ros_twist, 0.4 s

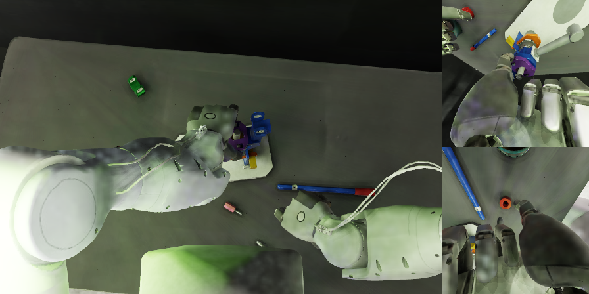R 302 -173 51, 16 -20 -97, -77 -64 1, 44, tips -54 -63 201, -52 -117 200, -29 -73 101, -9 -77 96, 10 -85 87. L 464 -21 147, 4 -17 -98, 99 15 2, 61, tips -53 61 199, -53 136 198, -23 80 98, -2 81 92, 15 86 84. Camera 175 2 1053, 28 0 -96, 0 -100 0

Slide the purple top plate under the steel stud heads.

right_twist: {linear: {x: 0.000, y: 0.000, z: 0.000}, angular: {x: 0.00, y: 0.00, z: 0.00}}
right_gripper: {position: 0.046}
right_thumb: {thumb_x: 0.000, thumb_y: 0.000, thumb_z: 0.000}
right_index: {index_x: 0.000, index_y: 0.000, index_z: 0.000}
right_middle: {middle_x: 0.000, middle_y: 0.000, middle_z: 0.000}
right_ring: {ring_x: 0.000, ring_y: 0.000, ring_z: 0.000}
right_little: {little_x: 0.000, little_y: 0.000, little_z: 0.000}
left_twist: {linear: {x: 0.002, y: -0.009, z: 0.000}, angular: {x: 0.00, y: 0.00, z: 0.00}}
left_gripper: {position: 0.018}
left_thumb: {thumb_x: 0.000, thumb_y: 0.000, thumb_z: 0.000}
left_index: {index_x: 0.000, index_y: 0.000, index_z: 0.000}
left_middle: {middle_x: 0.000, middle_y: 0.000, middle_z: 0.000}
left_ring: {ring_x: 0.000, ring_y: 0.000, ring_z: 0.000}
left_little: {little_x: 0.000, little_y: 0.000, little_z: 0.000}
